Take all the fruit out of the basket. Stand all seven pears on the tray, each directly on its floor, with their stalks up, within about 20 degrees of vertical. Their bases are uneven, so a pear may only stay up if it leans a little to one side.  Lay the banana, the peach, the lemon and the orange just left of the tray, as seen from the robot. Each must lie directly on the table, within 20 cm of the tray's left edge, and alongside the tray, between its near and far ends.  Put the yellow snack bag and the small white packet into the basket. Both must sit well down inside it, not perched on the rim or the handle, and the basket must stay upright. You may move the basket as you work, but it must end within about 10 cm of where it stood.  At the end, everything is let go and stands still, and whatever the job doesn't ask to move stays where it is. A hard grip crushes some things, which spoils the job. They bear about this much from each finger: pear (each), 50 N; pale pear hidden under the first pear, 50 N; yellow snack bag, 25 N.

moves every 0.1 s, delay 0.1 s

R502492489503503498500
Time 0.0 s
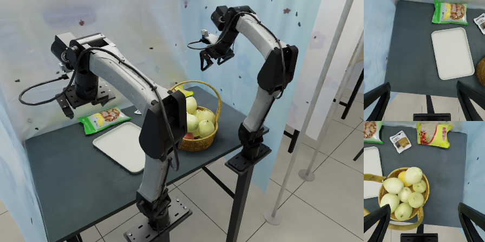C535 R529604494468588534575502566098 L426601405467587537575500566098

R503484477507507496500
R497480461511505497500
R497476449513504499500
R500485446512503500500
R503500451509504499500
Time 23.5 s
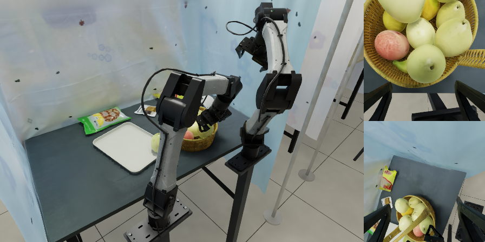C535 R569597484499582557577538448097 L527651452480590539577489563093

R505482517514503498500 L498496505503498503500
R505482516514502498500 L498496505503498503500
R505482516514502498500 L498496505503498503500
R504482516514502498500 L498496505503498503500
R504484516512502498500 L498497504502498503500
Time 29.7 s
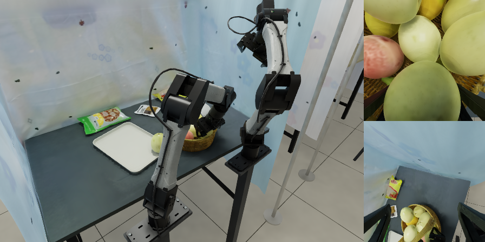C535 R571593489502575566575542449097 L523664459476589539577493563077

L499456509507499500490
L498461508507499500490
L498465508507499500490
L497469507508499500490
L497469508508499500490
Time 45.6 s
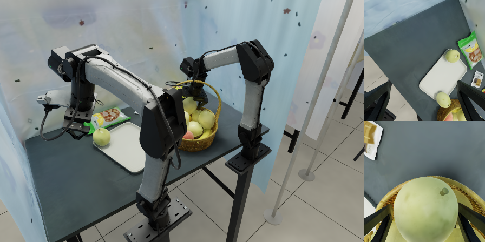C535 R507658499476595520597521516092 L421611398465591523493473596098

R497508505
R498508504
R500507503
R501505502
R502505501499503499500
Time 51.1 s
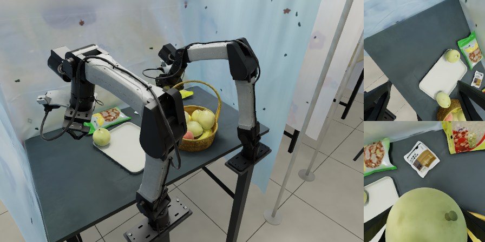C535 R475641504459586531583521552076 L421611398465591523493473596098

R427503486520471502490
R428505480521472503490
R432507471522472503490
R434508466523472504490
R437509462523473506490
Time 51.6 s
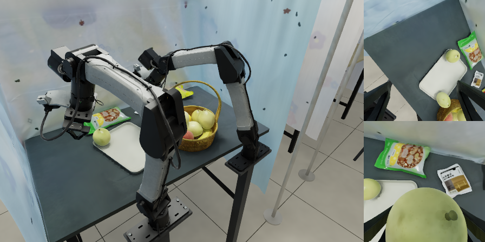C535 R450640494445577532556507582076 L421611398465591523493473596098

R438511458524474508490
R445526455522476507490
R452542451520477505490
R466557459516481502490
R477561468512485502490
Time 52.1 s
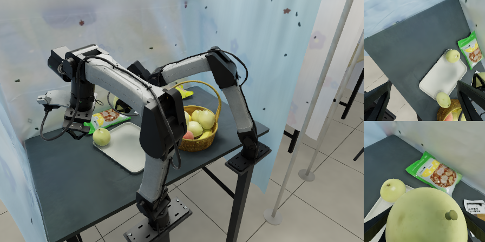C535 R430642473428564528525486596076 L421611398465591523493473596098

R488554482509491502490
R492546490506494502490
R494538497504497502490
R497536499502499501490
R498531500
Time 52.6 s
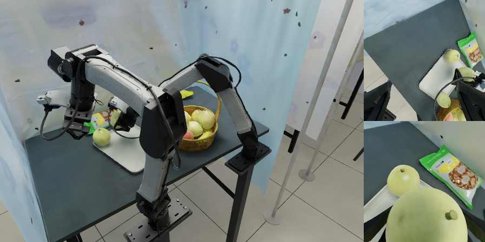C535 R427657466426562524513478597076 L421611398465591523493473596098

R499528500
R499524499
R500523499
R500524499
R501522499
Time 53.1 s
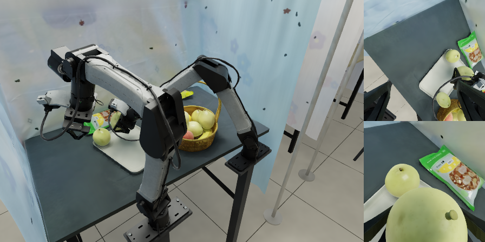C535 R427659466425561525513477596076 L421611398465591523493473596098

R500514499
R499503499
R497495499
R498494500
R500497499
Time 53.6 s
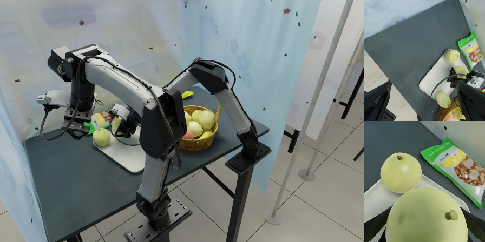C535 R427665466426562525513477597076 L421611398465591523493473596098

R500498499
R500498499
R500498499
R501498500
hold
hold
R500498500
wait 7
R499503500500500501490
R497508501501500502490
R498517501
R499526501500500501490
R500531500
R501534500500500498490
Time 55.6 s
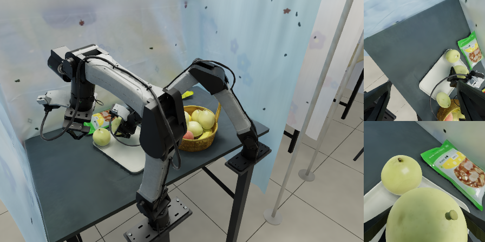C535 R427665466424561525513477596076 L421611398465591523493473596098

R502530500
R501525500500500498490
R500519500
R500516500
R500515500
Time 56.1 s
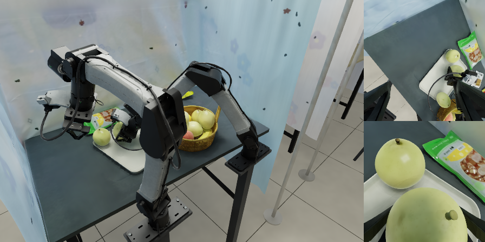C535 R427671466426562525513477597076 L421611398465591523493473596098

R500515500
R500515500
R500515500
R501514500
R501510500
R500504500
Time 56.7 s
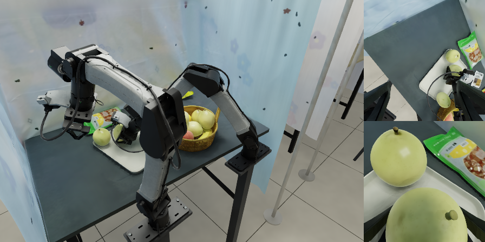C535 R427674466426562525513477597076 L421611398465591523493473596098

R501503500
R501503500
R502503500
R502503500
R502503500
R502503500
R502503500
R502503500
R502503500
R501503500
R501503500
R501503500
R501503500
R501503500
R501503500
R501503500
R501502500500500499522
R501502500500500499522
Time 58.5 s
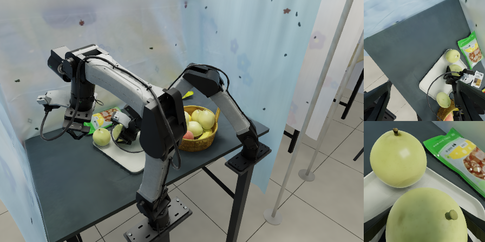C535 R427674466425562525513477596079 L421611398465591523493473596098

R501502500500500499516
hold
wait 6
R505495498 L503493488501496503500
R509490496500500499500 L506486476502492505500
R513484494 L511475460504487509500
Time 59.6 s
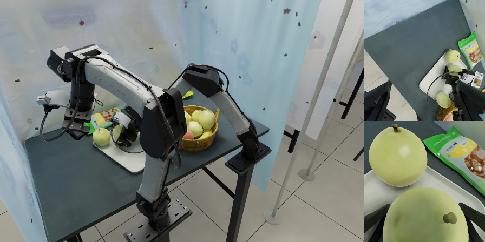C535 R427675466426562525513477596097 L421610397464591523492473596098

R515475492500500499500 L516466450506484513500
R518464490500500499500 L518466450506483514500
R519457489499500500500 L518471454505483513500
R528452484500497495500 L514479464503486510500
R538452480501495490500 L511484471502488508500
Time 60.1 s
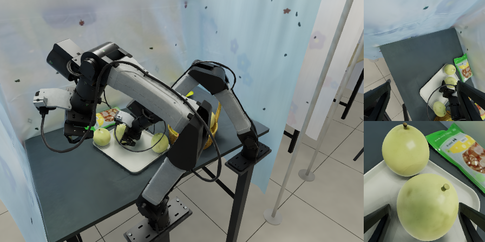C535 R433670463429566524511476597097 L426598379445581520478462590098

R548450478503490484500 L508488478502490507500
R555451478505486480500 L507488482501492506500
R562454479505484478500 L505491488501495505500
R565456477504483477500 L503494494500497503500
R565454473504485478500 L502495498
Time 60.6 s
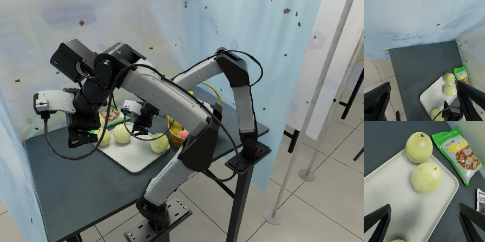C535 R449653457439577521495470595097 L428595371438577515469459586098

R566452468504487480500 L502495499
R568461470506490483500 L502495498
R572471476508494485500 L502495498
R578490497514500484500 L502495498
R586508514519505483500 L501496499
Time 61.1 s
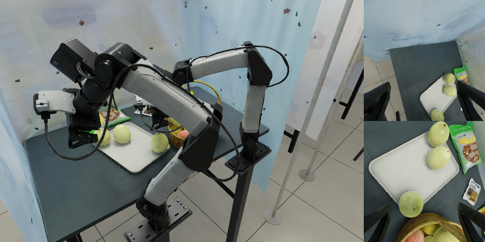C535 R469638446452585519476466591097 L428595371438577514469459586098

R582518529524509480500 L500496498
R573516536527511481500 L499497499
R553507539527513484500 L499498500
R541502539527514486500 L499498500
R527499534524514489500 L499498500
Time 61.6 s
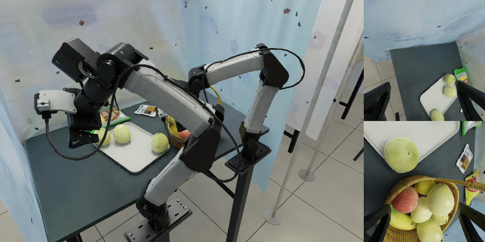C535 R494645455474585546474448581097 L428594371437576513469459586098

R519504529521513489500 L500498501
R514508523517511489500 L500498501
R511505518514509491500
R509501514511508494500
R508498512510507496500
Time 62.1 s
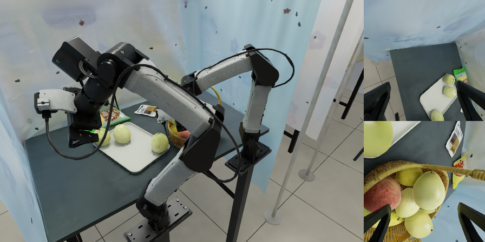C535 R496649464489575565475434571097 L428594371436576513469459586098

R507496509508506496500
R506495507506505497500
R505493505505504498500
R505491504504503499500
R505491503503502499500
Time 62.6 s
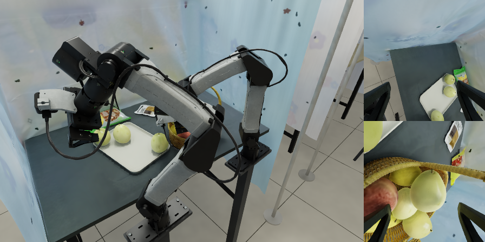C535 R496651466494571570475431568097 L428594371436576514469459586098

R505491503503502499500
R506491502502502499500
R505491502502502499500
R505492502
R505495501
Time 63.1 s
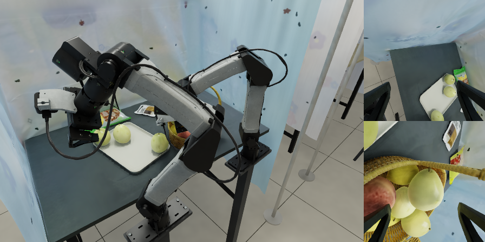C535 R497650466495570571476430567097 L428594371436576514469459586098

R504497501
R502498500
hold
hold
hold
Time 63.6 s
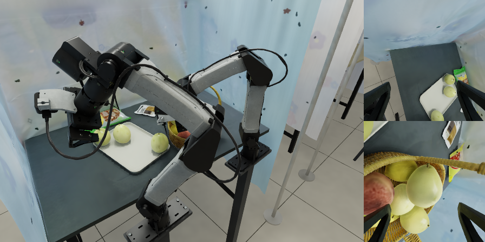C535 R498649467497570572475430567097 L428594371436576514469459586098

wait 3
R496503504500500503493
R492506508501501504493
R491513515501501505492
R491519519501500504500
R496525524
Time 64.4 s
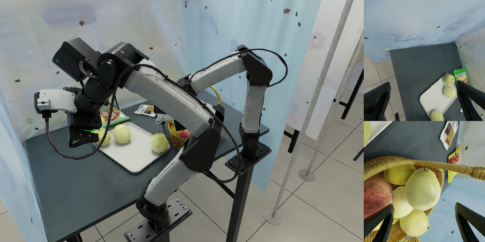C535 R496649468495569572478429567088 L429594371436576514469459586098

R499527523501500499500
R499526520
R498525517500499498500
R499525514500499497500
R500524512499499497500
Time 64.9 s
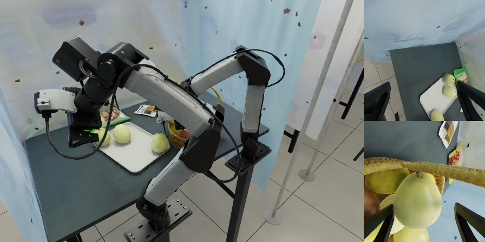C535 R496654475495568573480428566087 L429594371436576514469459586098

R502522511499499497500
R503520510
R502518508
R502516506
R501515505
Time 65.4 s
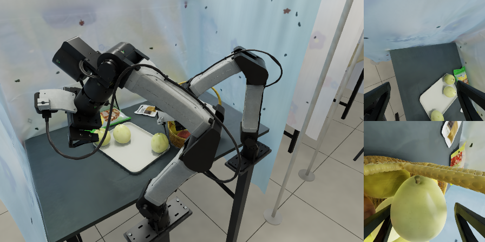C535 R497657477496569572479428567087 L429594371436576514469459586098

R501515505
R502515505
R502515505
R501512503
R499507500
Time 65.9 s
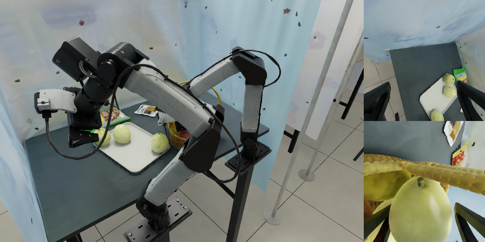C535 R497659479497569573478429567087 L429594371436576514469459586098

R498503499
R500502499
R501502499
R501502499
hold
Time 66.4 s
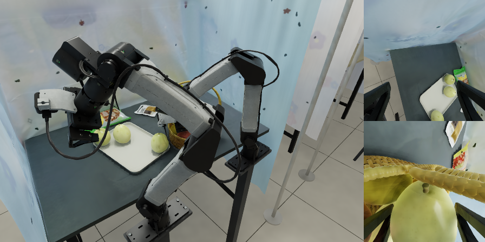C535 R497660479496569573478429566087 L429594371436576514469459586098

R501501499500501499493
R501501499500501499493
R501500499500500499486
R500499500500500500486
R500498499500500500486
